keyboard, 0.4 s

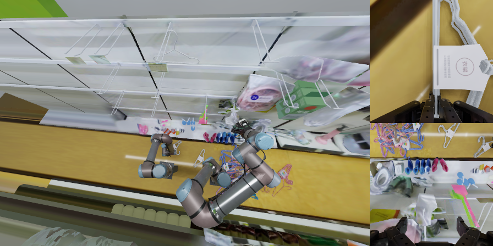R 374 776 252, 9 87 49, -99 3 13, 88. L -381 1881 303, 13 99 9, 56 0 -83, 6. Camera 1898, -6 92 38, 100 6 0

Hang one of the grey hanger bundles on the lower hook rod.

L> d7 r44 s9 k1 e1 x6
